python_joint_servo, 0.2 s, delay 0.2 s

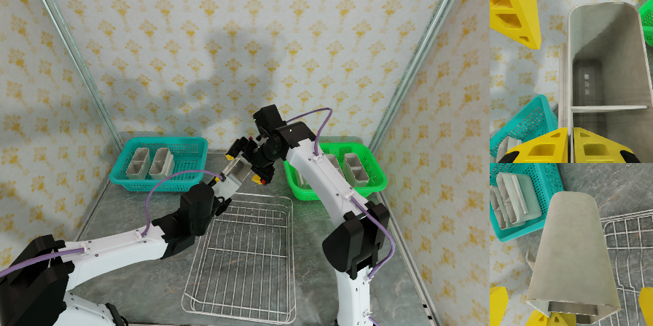R joints 28 116 126 -66 -19 56, 408 -19 266, 30 54 -79, -27 -74 -61, 93. L joints -42 86 51 20 -32 29, 370 48 242, 95 -22 -21, -31 -75 -58, 3. Camera -100 -41 810, 70 2 -72, 3 -100 0
right.servo_j([0.492, 2.029, 2.194, -1.150, -0.331, 0.985])
right.gripper.move(0.093)
left.servo_j([-0.739, 1.494, 0.889, 0.348, -0.550, 0.501])
left.gripper.move(0.003)

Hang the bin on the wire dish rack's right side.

right.servo_j([0.493, 2.034, 2.195, -1.143, -0.328, 0.984])
right.gripper.move(0.090)
left.gripper.move(0.000)
